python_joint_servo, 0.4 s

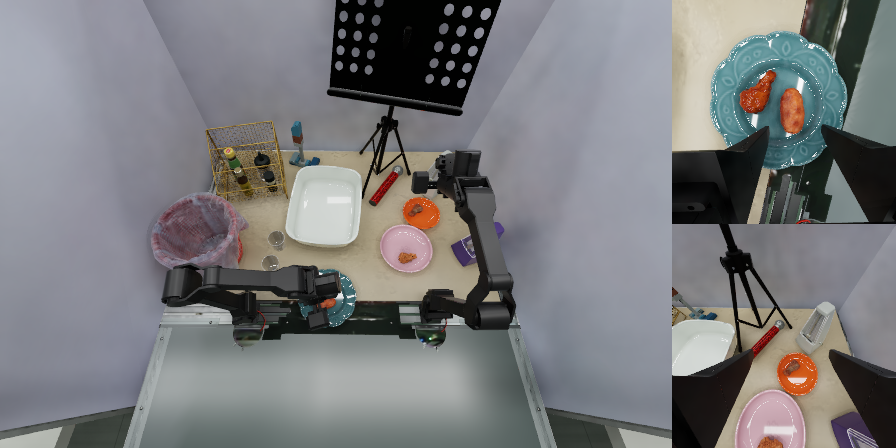R joints 1 71 75 -43 0 0, 360 -300 293, 78 1 -63, 2 -100 0, 86. L joints -83 74 44 -47 0 -6, 30 67 66, 3 -21 -98, -97 -23 2, 60. Camera -166 13 950, 48 0 -88, 0 -100 0
right.servo_j([0.012, 1.236, 1.305, -0.749, -0.003, 0.000])
right.gripper.move(0.086)
left.servo_j([-1.444, 1.294, 0.764, -0.827, -0.004, -0.112])
left.gripper.move(0.060)

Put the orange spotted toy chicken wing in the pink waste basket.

left.servo_j([-1.450, 1.429, 0.707, -0.635, -0.009, -0.135])
